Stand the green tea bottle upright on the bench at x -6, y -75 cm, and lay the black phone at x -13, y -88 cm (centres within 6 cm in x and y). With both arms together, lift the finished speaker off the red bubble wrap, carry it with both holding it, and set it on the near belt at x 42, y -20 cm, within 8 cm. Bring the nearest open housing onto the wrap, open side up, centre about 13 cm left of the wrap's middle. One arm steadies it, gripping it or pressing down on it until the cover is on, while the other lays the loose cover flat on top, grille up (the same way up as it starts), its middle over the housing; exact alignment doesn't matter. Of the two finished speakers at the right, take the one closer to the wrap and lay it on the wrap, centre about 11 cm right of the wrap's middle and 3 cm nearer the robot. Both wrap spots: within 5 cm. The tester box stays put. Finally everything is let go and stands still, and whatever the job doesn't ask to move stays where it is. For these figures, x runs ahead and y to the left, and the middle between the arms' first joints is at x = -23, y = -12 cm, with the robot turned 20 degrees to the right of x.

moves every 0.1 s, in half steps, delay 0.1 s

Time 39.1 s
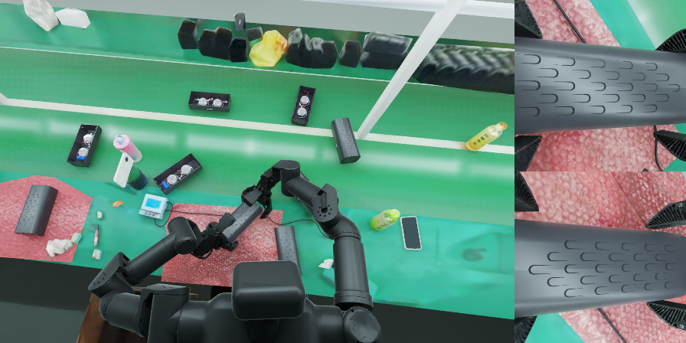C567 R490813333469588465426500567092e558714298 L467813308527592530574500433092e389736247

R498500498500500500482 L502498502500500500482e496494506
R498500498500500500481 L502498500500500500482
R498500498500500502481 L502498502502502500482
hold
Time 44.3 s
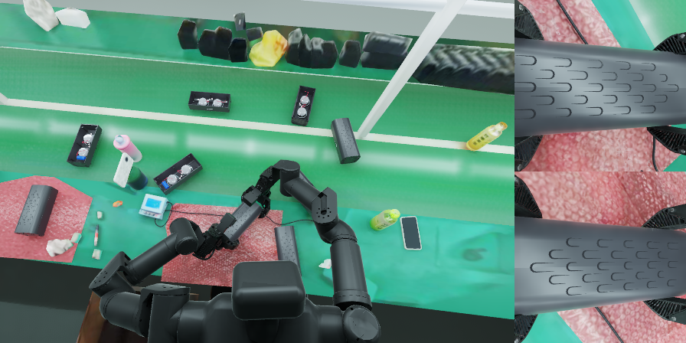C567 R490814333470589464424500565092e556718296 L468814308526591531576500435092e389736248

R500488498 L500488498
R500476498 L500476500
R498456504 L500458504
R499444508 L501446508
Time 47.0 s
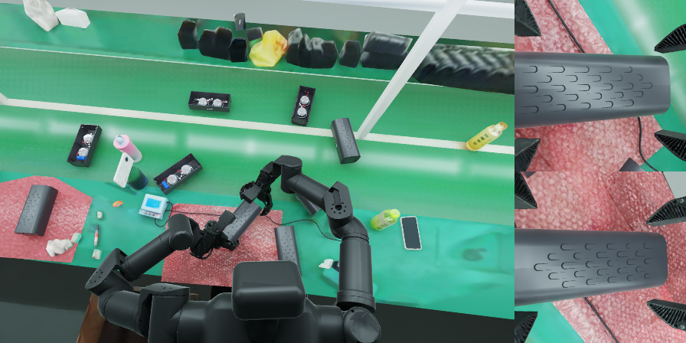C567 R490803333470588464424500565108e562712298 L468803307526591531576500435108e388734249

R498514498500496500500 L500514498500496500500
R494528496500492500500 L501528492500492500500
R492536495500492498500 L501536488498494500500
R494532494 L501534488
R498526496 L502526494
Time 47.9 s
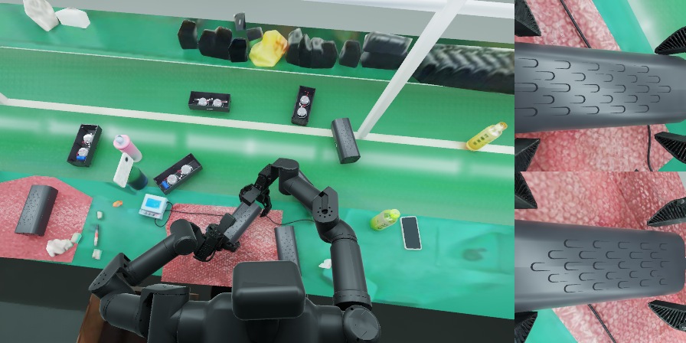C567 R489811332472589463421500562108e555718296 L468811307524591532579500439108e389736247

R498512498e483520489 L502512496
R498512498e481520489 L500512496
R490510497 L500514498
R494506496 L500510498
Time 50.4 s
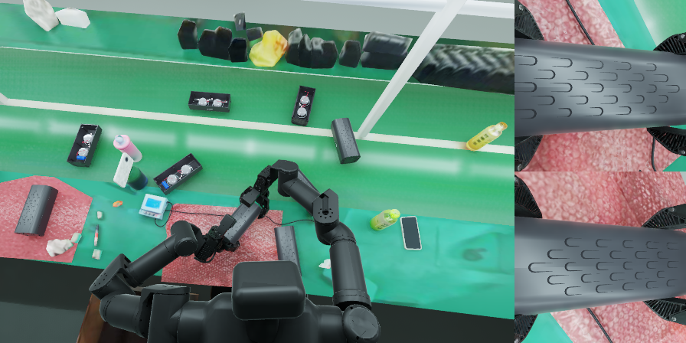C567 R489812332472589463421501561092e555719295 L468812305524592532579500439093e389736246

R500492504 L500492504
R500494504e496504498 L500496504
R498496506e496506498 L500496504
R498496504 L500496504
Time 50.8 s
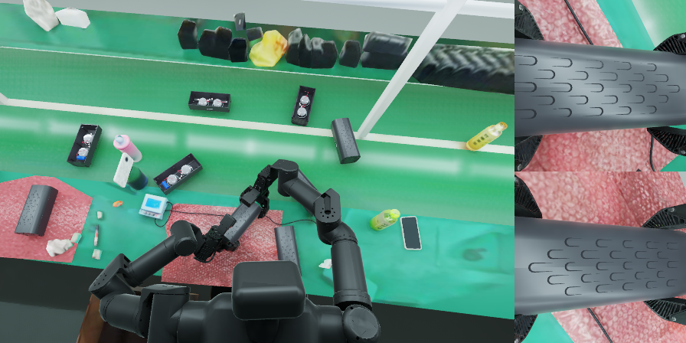C567 R489811332472589463421500561092e556719295 L468812306524592532579500439093e389736246

R500496504 L500496502
R500496502
hold
hold
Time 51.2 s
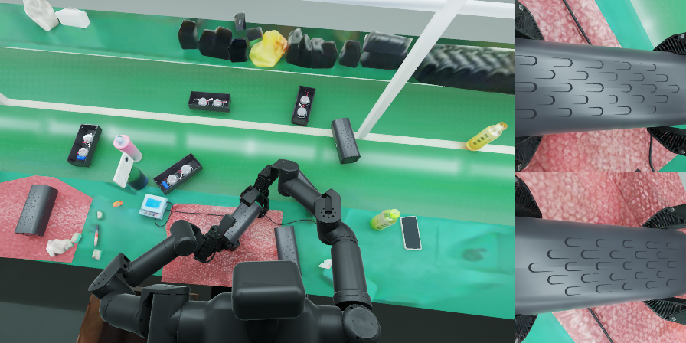C567 R489811332472589463421500561092e556719295 L468811306524592532579500439093e389736246

hold
hold
hold
R500492500 L500492500
R500484500 L500484500
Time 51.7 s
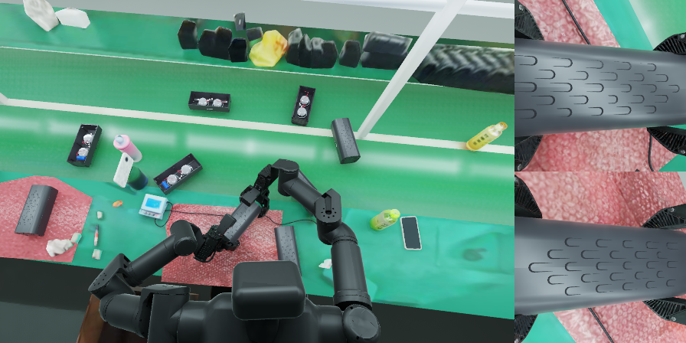C567 R489811332472589463421500561092e557719296 L468811306524592532579500439093e389736246

R500478502 L500478502
R500476504 L500478502
R500476504 L502478502
R500476502 L500478502
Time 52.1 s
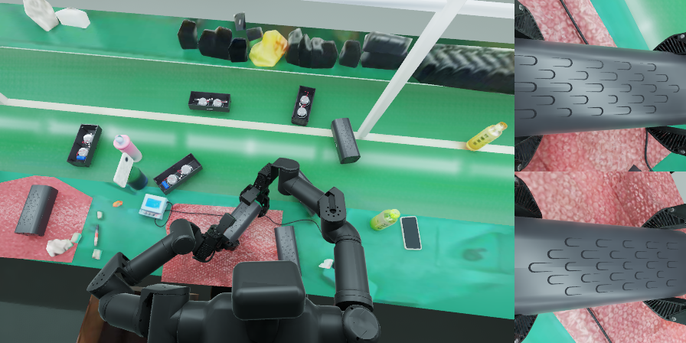C567 R489806332472589463421500561092e560717296 L468806306524592532579500439093e388735247

R500478502 L500478502
R500478502 L500480502
R500486504 L500488502
R500494502 L500496502
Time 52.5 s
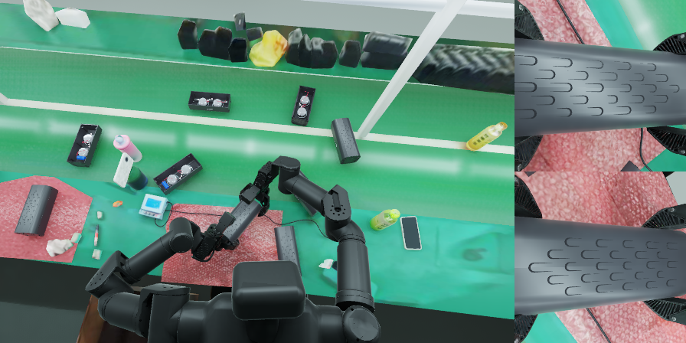C567 R489803332472589463421500561092e562715297 L468803306524591532579500439093e388734248

hold
hold
R501498516500508502490 L496500522500508500490
R502498532502516502490 L489502541502516500490
R503498544502522504490 L485502561504522502490
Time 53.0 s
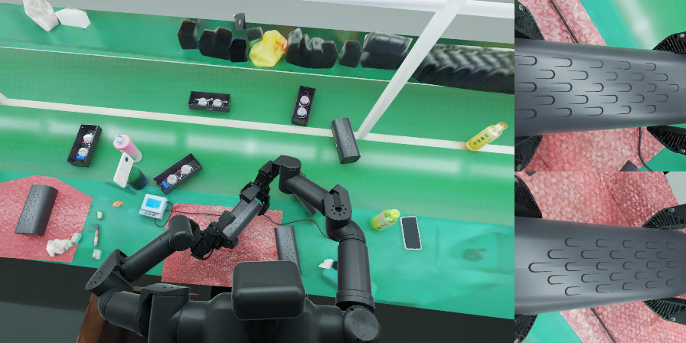C567 R489803335470589465424500565092e563715297 L468803310527591531575501434092e388733251

R504500546504526504490 L483502565504524502490
R506500548504526504490 L483502569504526502490
R506500546504526502490 L485502569504526502490
R504500546504526502490 L485502569504526504490
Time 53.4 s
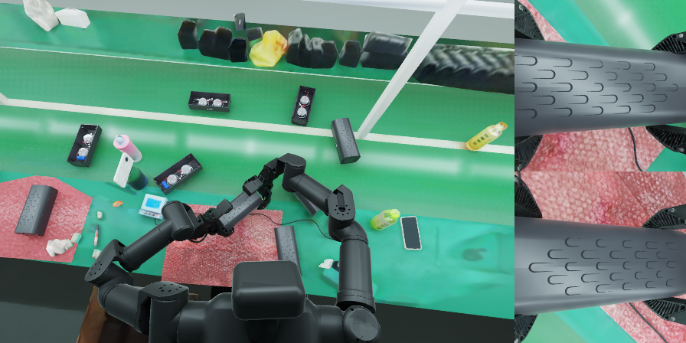C567 R490803344462589474438496578092e565715297 L464803324531590529562504422092e387729258

R503500544504526502490 L485504567504524504490
R503500544504526502490 L487502569504526502490
R503500544504528502490 L487502569504526502490
R501500544504526504490 L487502569504526504490
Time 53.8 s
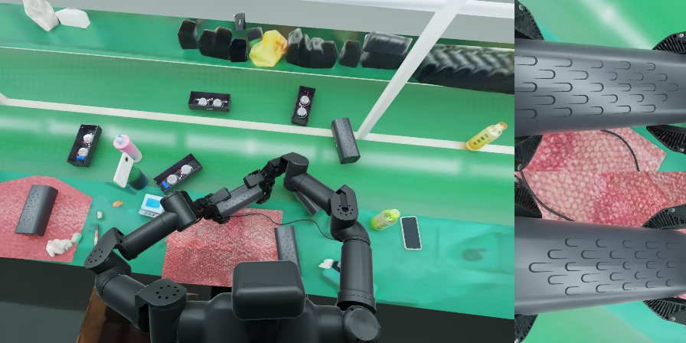C567 R491803353457589484453493588092e566715297 L461804338535590525546507412092e388723266

R503502544504526504490 L489504569504524504490
R503502544504526502490 L491504571504526502490
R501502544504528502490 L491504571502526502490
R499502544504526502490 L491504571502526502490
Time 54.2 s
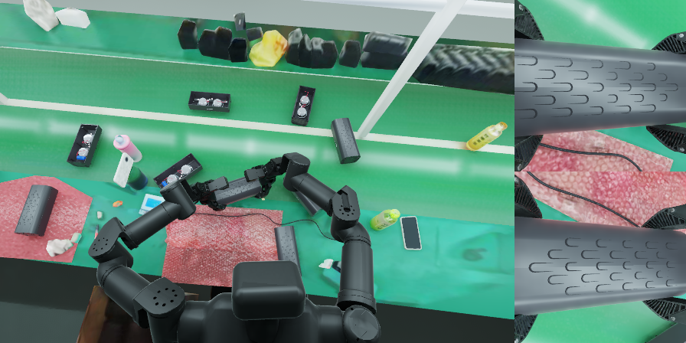C567 R491804362454588495471490595092e566715297 L459804352538590521529510405092e391720274

R499502542504526502490 L493506571504524502490
R497502542504526502490 L491504571504524502490
R497502542504526502490 L493504571504524504490
R495506542504526502490 L493508571504524504490e556512544
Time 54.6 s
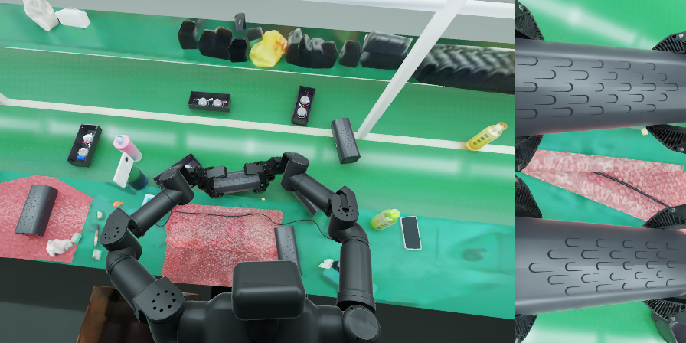C567 R491804370453588506488487598092e564716296 L458804367540590517511513401092e398720282

R497510538504524502490 L495512563502522502490e561514541
R498508526502516500490 L499510540502514500490
R497516518502510500490 L500518526502508500490
R497524514502508500490 L500526520500508500490
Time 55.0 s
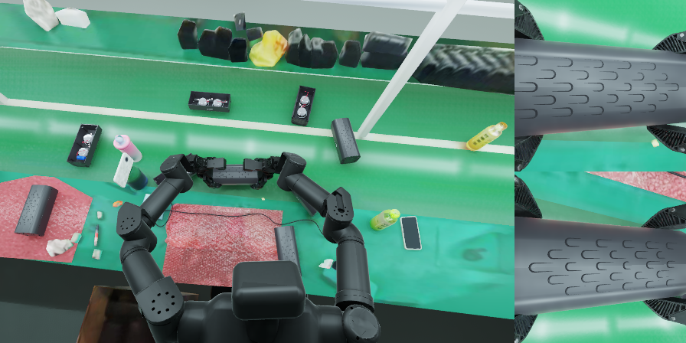C567 R490806376453588513500485599092e560718296 L457806376541590514499516401092e408721289

R501528510500508500490 L501530516500506500490
R499522510502506500490 L501522512500504500490
R499516508 L501516510500504502490
R500514506 L500514506
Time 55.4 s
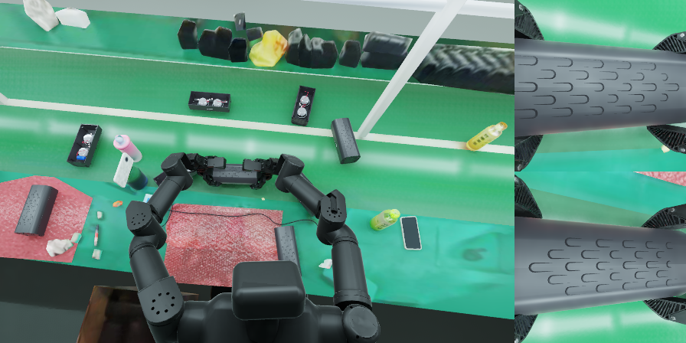C567 R490811377454587515504485599092e556720295 L457811379541590512496516401092e414723292

R498512504 L500514502
R498512502 L500514498
R500512500 L502514496
R500512500 L502514496
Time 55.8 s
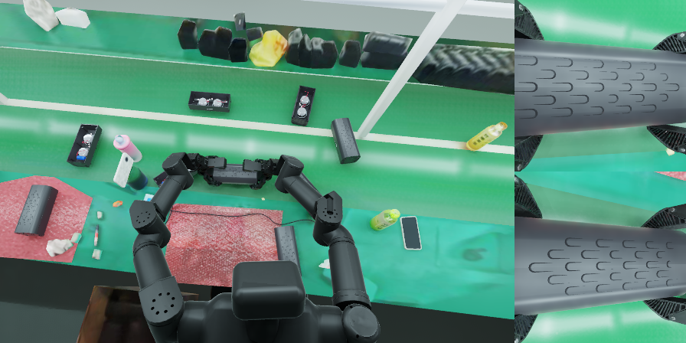C567 R490813377454587516504485599092e553721295 L456813379541590512495516401092e416723293

R500512500 L502516498
R500510502 L502512498
R500506500500500500516 L502508498500500500516
R498502500500500500516 L500504498500500500516
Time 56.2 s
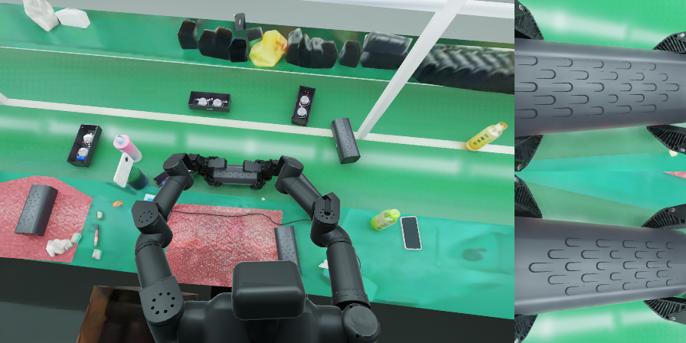C567 R490814378454587516504485599093e552721294 L457814379541590512495516401093e418724293

R500502500500500500514 L502504496500500500515
R502502500500502500508 L500504496500500500508
R504504500 L496506496
R504504500 L494504498
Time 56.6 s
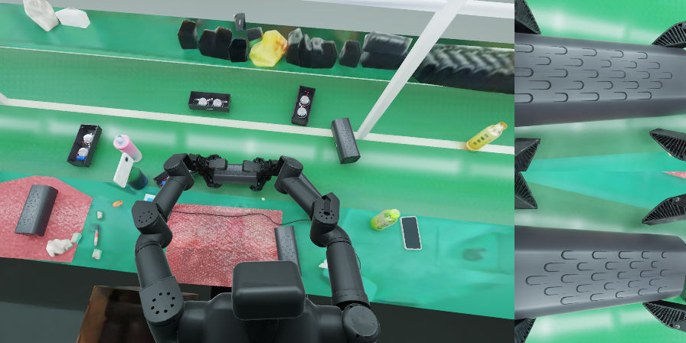C567 R489814378453587516505484599107e552721294 L457814379541590513495516401109e417724293

R506504500 L496504498
hold
hold
hold
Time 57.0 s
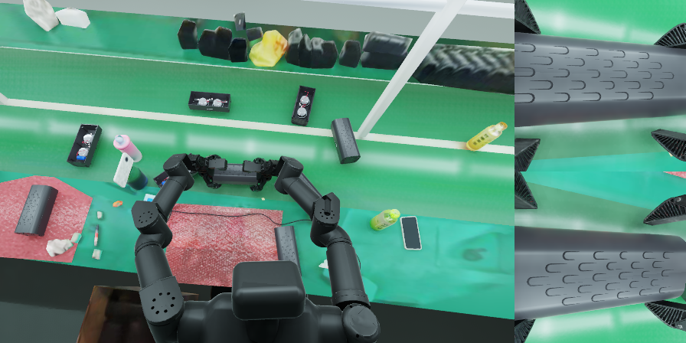C567 R489814378453587516505484599107e553721294 L457814379541590513495516401109e417724292

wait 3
R500480498 L498484496
R500462494 L498464494
R503442488 L494444494500498498500
R503432484502504502500 L494432496500496498500
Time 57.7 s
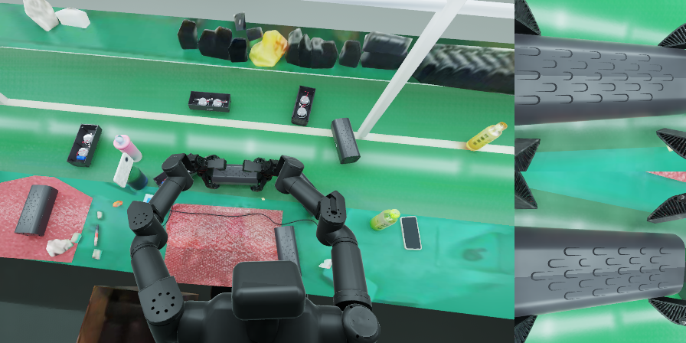C567 R490809376454587516506485599107e561719295 L456810377541591512496514401109e411722290

R512440467502512504500 L478436500502490498500
R514454453502516506500 L466444501502486498500
R524476442500520506500 L448462500500480500500
R523492436501522508500 L444476502500478500500
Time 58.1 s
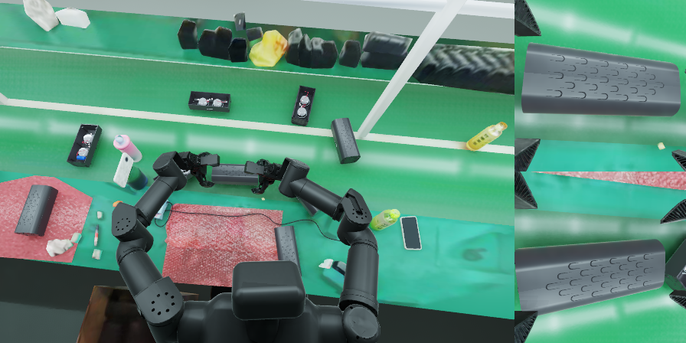C567 R493801369454586522516484597107e575718294 L449801376540591514505514401109e403718287

R525500432501524508500 L442484502500476498500
R527502432501524508500 L440488503498476498500
R525500434501524508500 L440488503498476498500e478504478
R527502434501526508500 L440486503500476498500e480504477
